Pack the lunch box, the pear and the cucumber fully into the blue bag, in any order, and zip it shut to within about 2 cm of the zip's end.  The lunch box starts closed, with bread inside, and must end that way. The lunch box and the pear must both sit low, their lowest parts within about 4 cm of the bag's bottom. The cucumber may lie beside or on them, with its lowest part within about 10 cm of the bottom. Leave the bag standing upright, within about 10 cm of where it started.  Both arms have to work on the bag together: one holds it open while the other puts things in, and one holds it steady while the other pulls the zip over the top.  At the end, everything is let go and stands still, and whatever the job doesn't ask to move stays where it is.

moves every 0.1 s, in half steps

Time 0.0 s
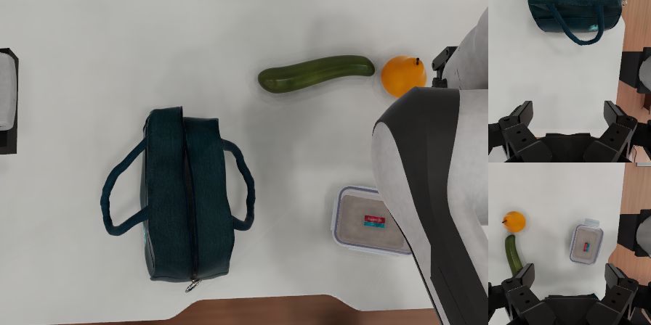C577 R556679296501600497505497400085e560593180 L431676293500600500505500400085e436593175

R505532535500500496495 L518524503500484480489
R511564569503500492495 L536546505499466462489
R517596598501498488490 L548570508496452446479
R524624612495498486495 L551586510493446437489
R525636618491500483490 L553594510487446435479
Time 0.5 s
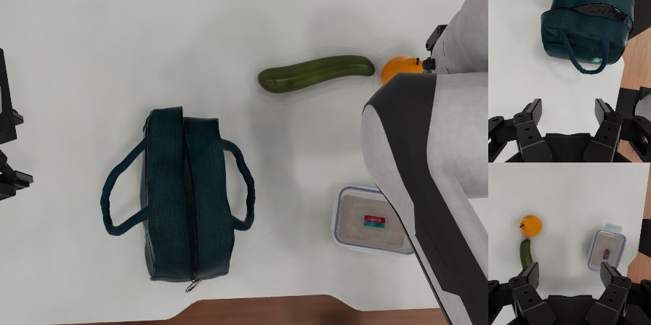C577 R557689308504600503506503400075e559589192 L438683294527596502526494404064e434592178

R525636624491500483495 L555594510483446435489
R522628630491500483490 L559592511477448436479
R520624632493500483495 L559590513473450436489
R520622632495500484490 L541568511479468456490
R520624632497500486495 L519546509488482477500
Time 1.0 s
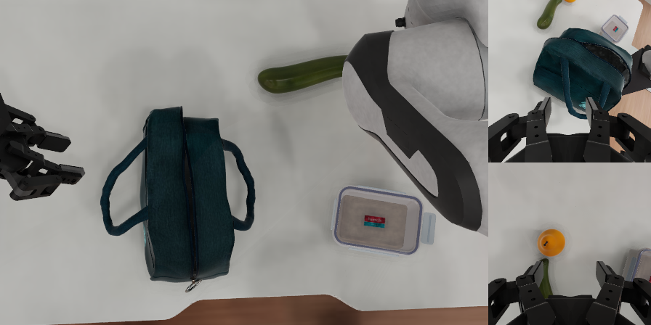C577 R562709329514599502506501400062e558586225 L448697294560580503546468417042e429588190

R513594597497500490495 L507524509495492492500
R507564563494500494500 L507508509
R503534534 L505500508
R503512518 L505500508
R503504510 L504502506
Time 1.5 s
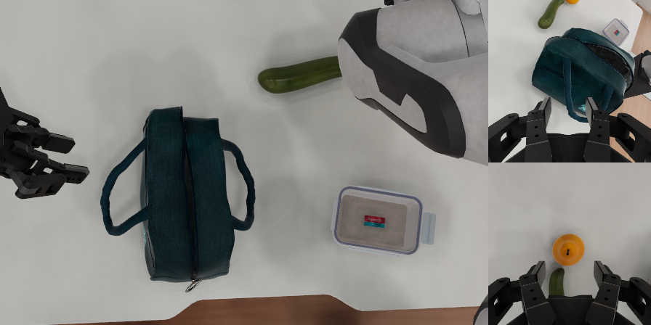C577 R562719339516599501507500400059e559589241 L449699295562578504548466419042e428587193

R504504504 L502502504
R504506500
R504508500
R502508500
R502508502
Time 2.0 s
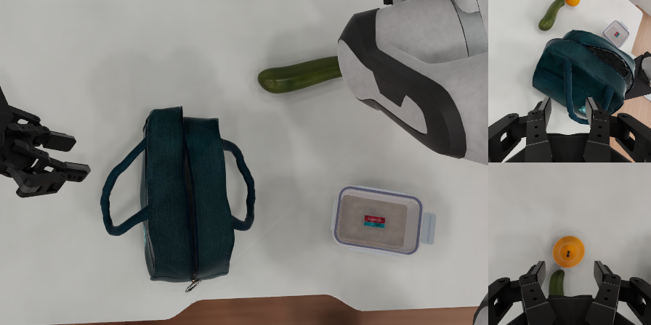C577 R563719339517599500507499400059e559589242 L449698296563578504548466419042e428587193

R500506502 L500504500
R500504502
hold
hold
hold
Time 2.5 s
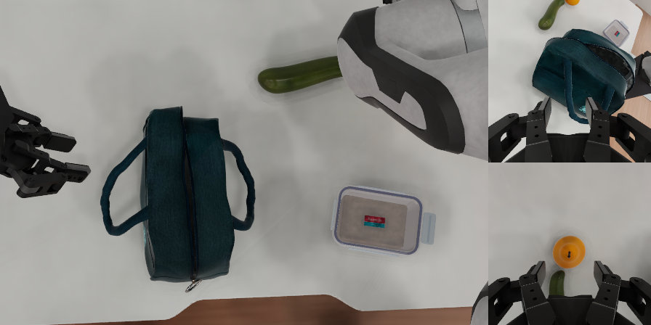C577 R563720339517599500507499400059e559590243 L449699296563578504548466419042e427587194

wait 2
R504524500 L520522502
R506550502 L538546503
R508560503 L544556499
R508566505 L553572494
R508564505 L555578492
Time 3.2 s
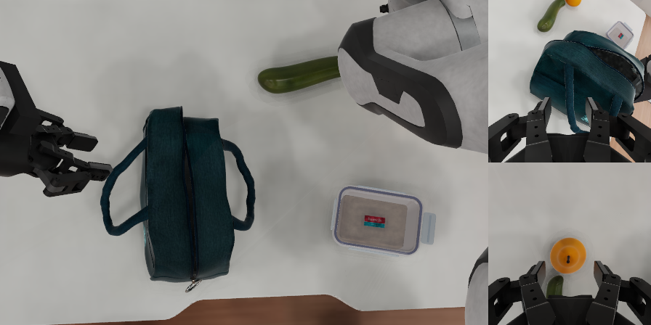C577 R564727339518598499507497400059e559591248 L455706297564577505548466419042e427586200

R508548505 L545566493
R510540507 L537556491
R510536507 L531546494
R509526509 L520528496
R507516509 L512514495
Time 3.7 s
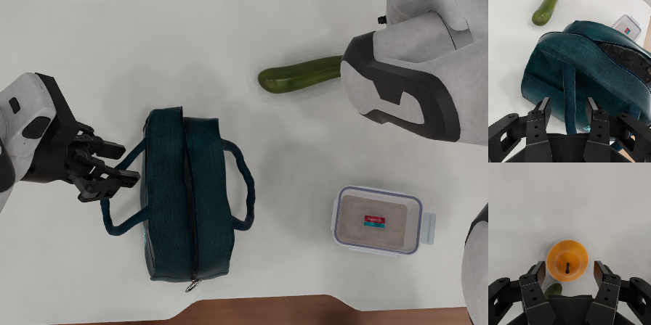C577 R565734339518598498507497400059e560594253 L462715297563578504548465419042e429585210

R505508508 L506504494
R505502508 L504498496
R503502508 L504498498
R504502506 L504498498
R504502504 L504498496
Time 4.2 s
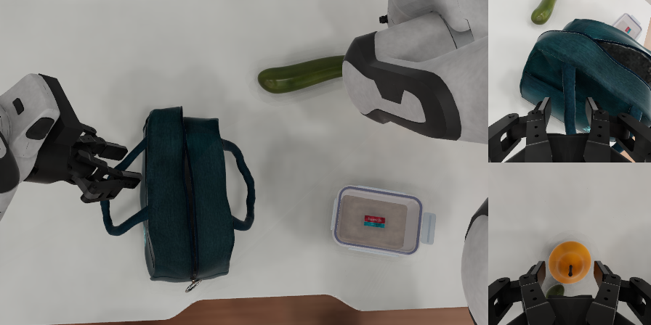C577 R565734340517598499506498400059e560594254 L462716297563578504548466419042e429585210

L502498496
R498502498502500500460 L500498496500500500460
R496502498502500500460 L498498498500498500460
R496502496500500500460 L496498498500498500460
R496500494500500500460 L496498498500498500473
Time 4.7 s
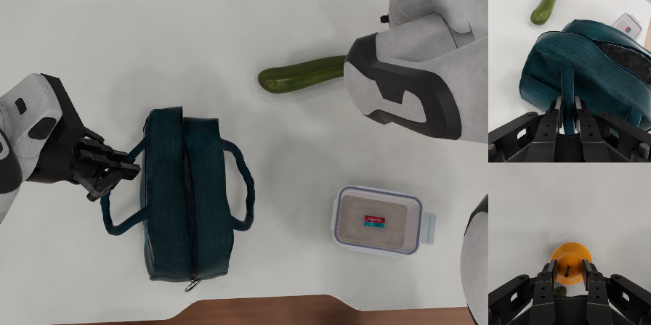C577 R565735340517598500506499400030e560594254 L463716297562578504548466419012e429585210

R498500494500500500470 L498498496500498500488
R500500494500500500470 L498498496500500500488
R500500494500500500470 L498498496500500500488
R500500496 L498498496
R500498496 L498498496
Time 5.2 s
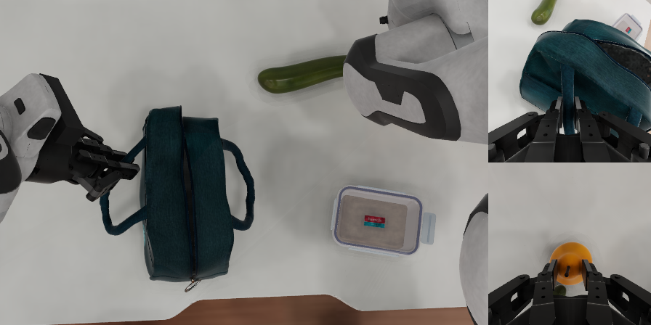C577 R565735340517599501507499400030e560594254 L462716297562578504548466419012e429585210

R500498496 L500498496
R500498496 L500498496
R512472497 L496502496501500488490
R522444498 L490504497502500478490
R519416493 L486506499502500470490
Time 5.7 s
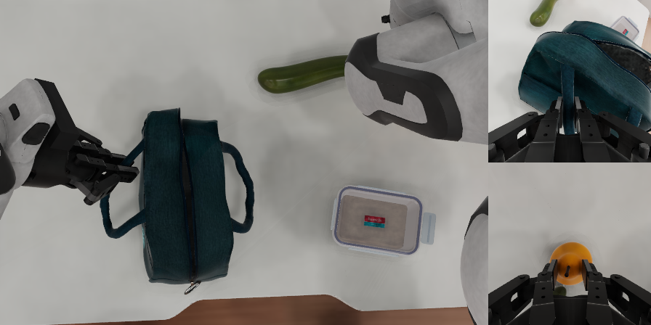C577 R566733340518598501506500400030e560594253 L462716295566575505547464419012e429585210

R511390489 L482510503501502466490
R501394488 L483514509500502472490
R477398480502498504490 L483518513500502474490
R454406472502498506490 L486518521500502476490
R436410465500498506490 L486516525500502476490
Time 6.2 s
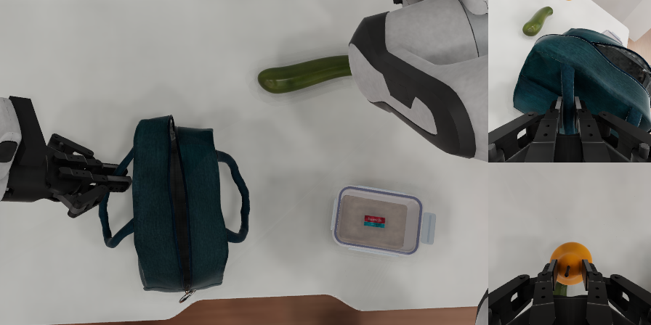C577 R566718340520598502506501400030e559589241 L460716293578563506540458418012e428585215

R444428466500498506490 L486516527497502482490
R444426466500498506490 L484516527500502480490
R444422466500500506490 L482516527500500478490
R441416463500502506490 L480518525500500476490
R450428470500502506490 L480518525499500482490
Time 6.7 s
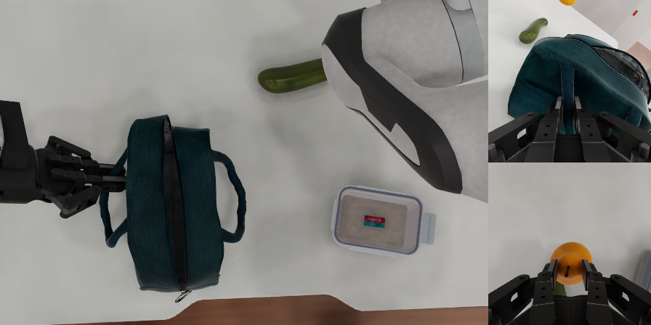C577 R557706336519598503507502400030e557586231 L459717293585553506534454418012e427586224

R444428468502502506490 L480520525499502482490
R438428465502502506490 L480520525502502480490
R429424460500502506490 L480522523502502476490
R441436463 L480522523501500482490
R435438463 L478524522499500482490
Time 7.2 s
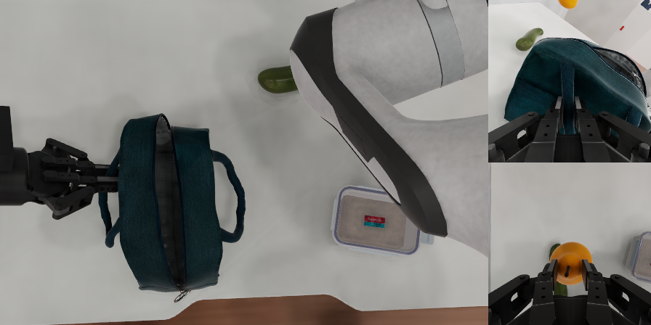C577 R548695332519598505507504400030e556585221 L458718293590542506529450418012e427589234

R429440462502502506490 L478526522502500480490
R419440458502502506490 L478526520502502478490
R430450465 L478526520501502482490
R427454460 L478528522501500482490
R421460458 L478530520502500480490
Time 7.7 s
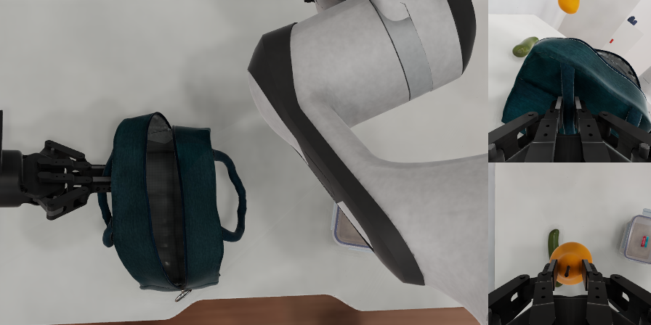C577 R536688327519598507507506400030e555585215 L457719293595531506523448418012e426593244

R411462453500500506490 L478530520502500478490
R425466460 L479530518501502482490
R421470460 L479532518501502482490
R419476458500502506490 L481532519501502482490
R409478453500502506490 L481534519502502478490
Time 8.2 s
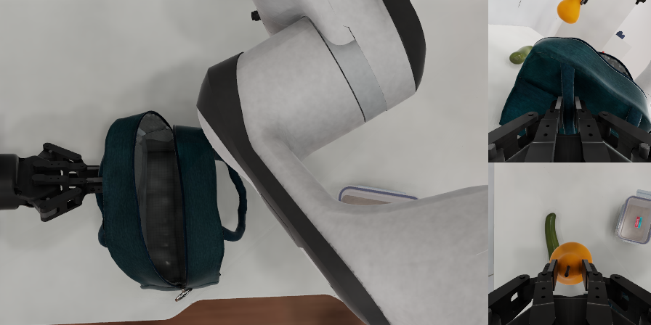C577 R523686322519598509507508401030e554585211 L455720293598520507517446417012e424598253

R425480460 L485532519501502482490
R421480458 L485534519501502482490
R419480456 L485536517502502480490
R407480453498502506490 L485538517502502478490
R423480460 L485536517501500482490
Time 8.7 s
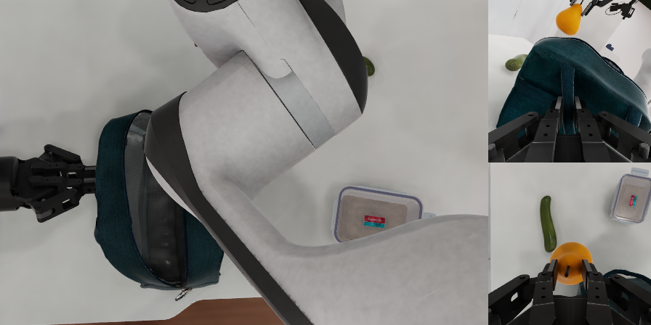C577 R509686316518598511507509401029e553585210 L454721294599508507510445417012e421604262

R421480460 L487536515501500488490
R417482460498500504490 L489532515500500494490
R405482457 L493528514
R421484464 L493522514
R415486461496500504490 L493522514
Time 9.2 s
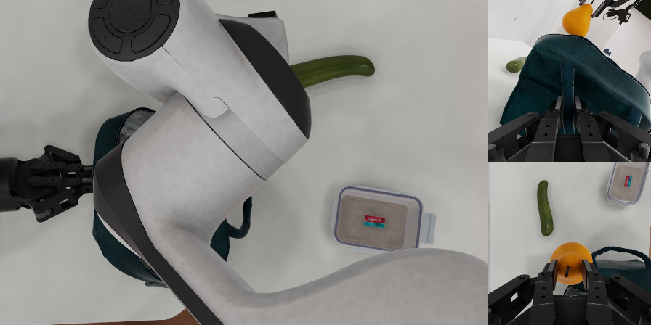C577 R497685310518597514507513401029e552586209 L453723295600505507509445417012e419608265

R411488463494502506490 L493520512
R405492463494502506490 L496518506
R414494467492502505490 L498514502
R420496470490500503490 L500508498
R428498474490500503490 L502504498
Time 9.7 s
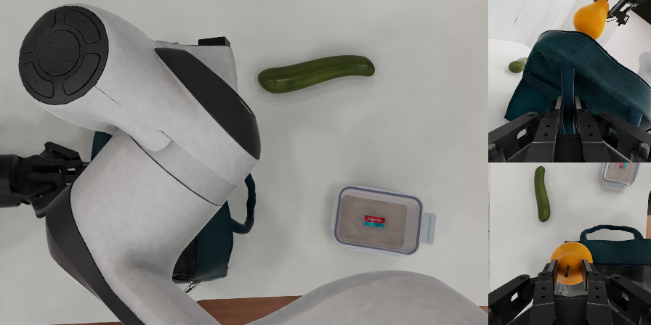C577 R485684305518597516507515401029e550586209 L452725296600503507507445416012e419611269

R432498477490500503490 L500504498
R437496479490502503490 L500504496
R445496482490502503490 L500504496
R453496484492500501490 L500504498
R457496485492500501490 L500504496
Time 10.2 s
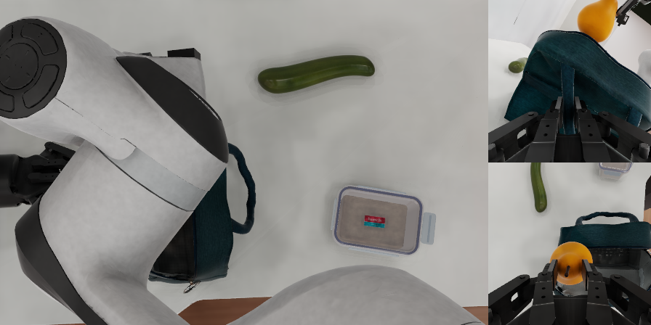C577 R478684302517597516506515401029e549586212 L452725296600503507507445416012e419611269

R459496485492500501490 L500504496
R461494485492500501490 L500504496
R461494487492500501490 L500502496
R465494489492500499490 L500502496
R471496492492500499490 L500502496
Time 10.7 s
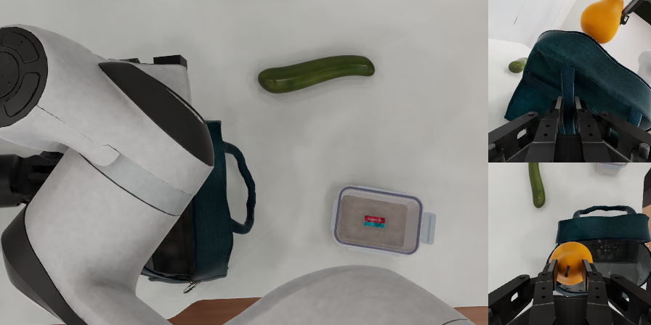C577 R475684301516597515506515401029e548586212 L452725296600503507507445416012e419611269

R475496492492500499490 L500502496
R478496494492498499490 L500502496
R480494494492498499490 L500502496
R480494494492498499490 L500502496
R482494497494498500490 L500502496
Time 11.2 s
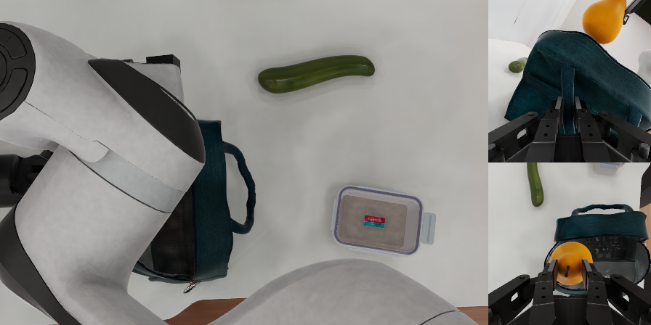C577 R473684300517598514506513401029e548586214 L452725296600503507507445416012e419611269

R486498497 L500502496
R492500499 L500502496
L500502496
L500502496
R504500498 L500502496
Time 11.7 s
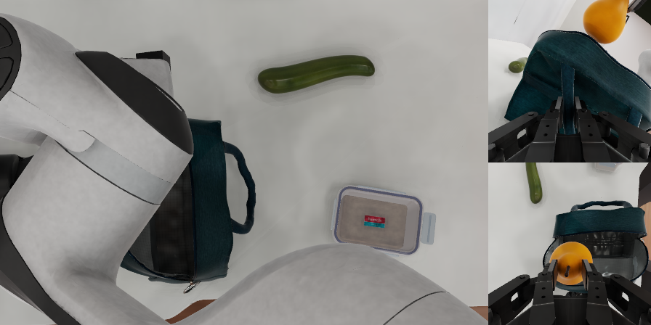C577 R471684300517598512507511401029e547586216 L452725296600503507507445416012e419611269

R504498498 L500502496
R504498498 L500502496
R502498498 L500502496
R502498496 L500502496
R502498496 L500502496
R502498498 L500502496
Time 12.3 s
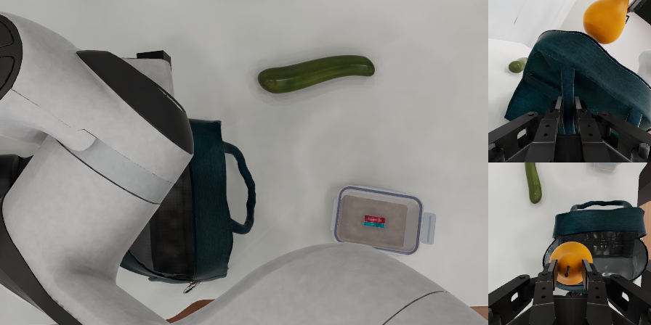C577 R471684300517598512506511401029e547586216 L452725296600503507507445416012e419611269

R504498498 L500502496
R504498498 L500502496
R504498498 L500502496
R504498498 L500502496
R504498498 L500502496
R504498498 L500502496
R504498498 L500502496
R504498498 L500502496
R504500498 L500502496
R504500498
R504502498
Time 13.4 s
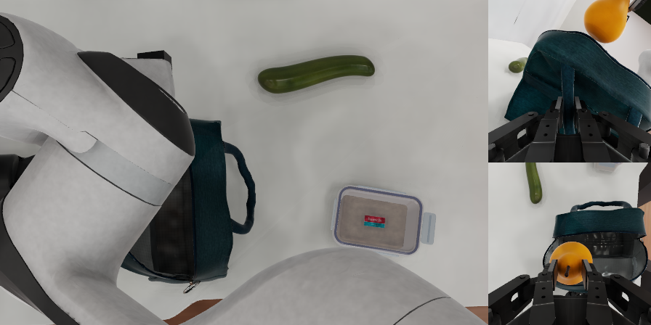C577 R472683300517598512507511401029e547586215 L452725296600503507507445416012e419611269

hold
hold
hold
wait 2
R500530504500502502490
R502560506500504502490
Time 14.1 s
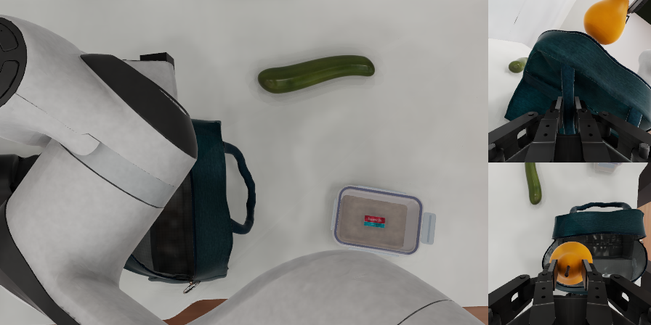C577 R472685300517598512507511401029e547586215 L452725296600503507507445416012e419611269

R502566506
R502584506500506500490
R495594510500508500490
R491580511500506500490
R491578517
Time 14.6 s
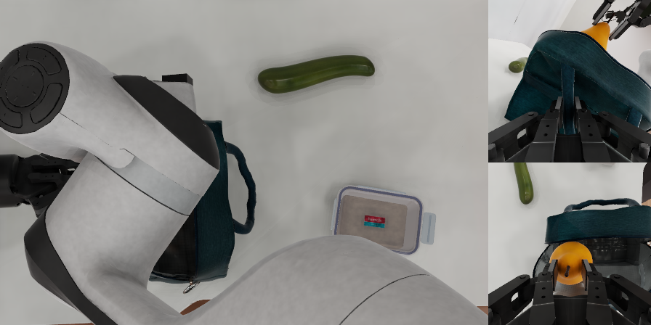C577 R475696299516598511504511401029e546586218 L452725296600503507507445416012e419611269

R494576520
R496578522
R498582522
R498586520
R497588518
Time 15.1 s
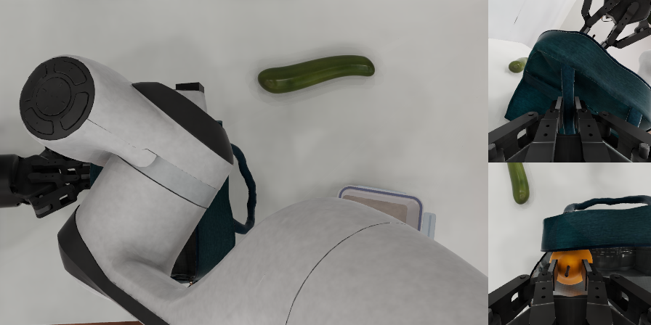C577 R477708301516598512504511401029e545587225 L452725296600503507507445416012e419611269

R497588514
R497588512
R495584510
R493580510
R489572509
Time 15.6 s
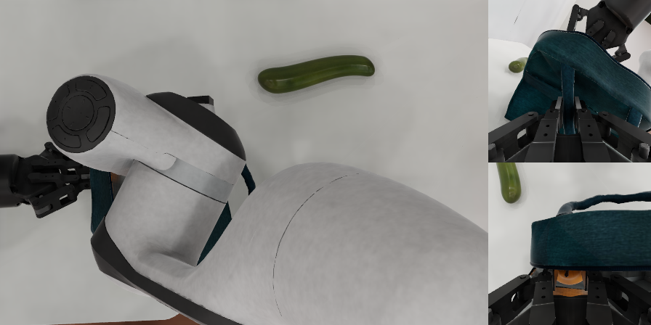C577 R479719301517598512504511401029e543588233 L452725296600503507507445417012e419611269

R487566509
R485560509
R485556509
R485550509
R483542507
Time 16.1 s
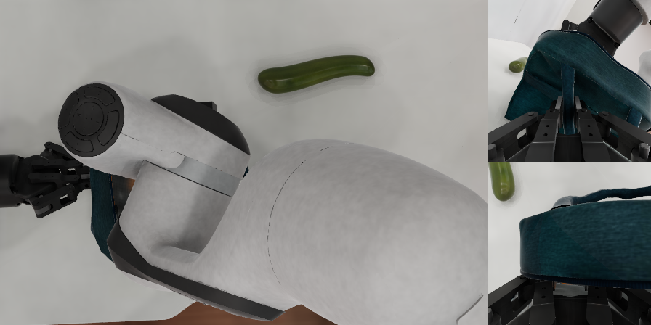C577 R480726302516598511503511401029e542590239 L452725296600503507507445417012e419611269

R483540507
R483540507
R483544507
R484546505
R484542505
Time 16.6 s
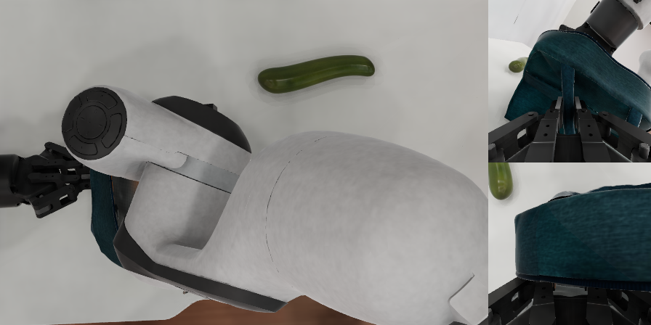C577 R480728302516598512503511401029e542591241 L452725296600503507507445417012e419611269

R484536505
R481530507
R481526507
R481526507
R481526507
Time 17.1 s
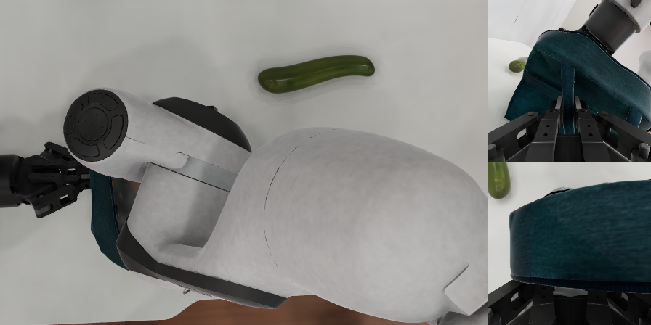C577 R480730302516598512503512401029e541591242 L452725296600503507507445417012e419611269

R481524507500500500514
R486520505498500500514
R490512505498500500514
R496504506498500500508
hold
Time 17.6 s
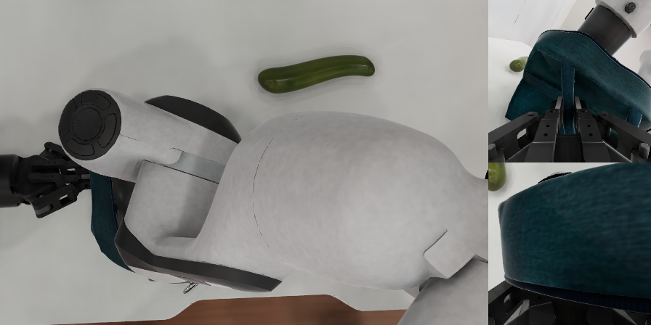C577 R478733303516598511503511401043e540593246 L452725296600504507508445417012e419611269

R502494502 L502498496
R502494502 L502498496
R502494502 L502498496
R502494502 L502498496
R502494502 L502498496
R502494500 L502498496
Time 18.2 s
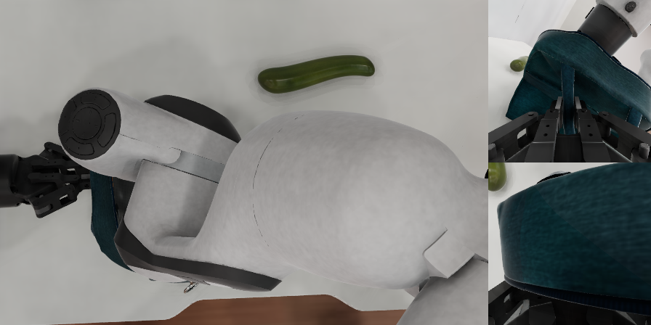C577 R477733303516598511503511401043e540593246 L452726296600504507508445417012e419611269

R502494500 L502496496
R502496500 L504496496
R502496500 L504496494
R502496500 L504494494
R502496498 L504494494
R502496498 L504494494
L504494496
L502494496
L502494496
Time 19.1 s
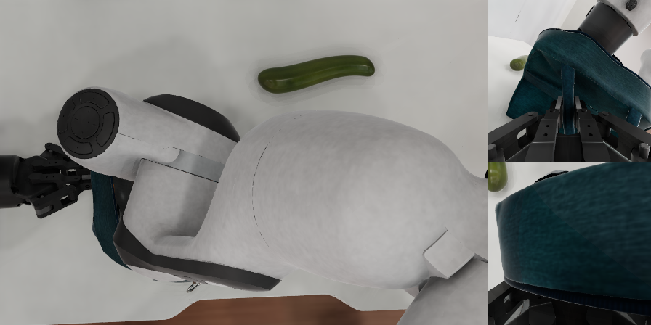C577 R478733303517598511503510401043e540593246 L452726296600504507508445417012e419611269

L502494498
L500494498
L500494500
L498496500
L498496500
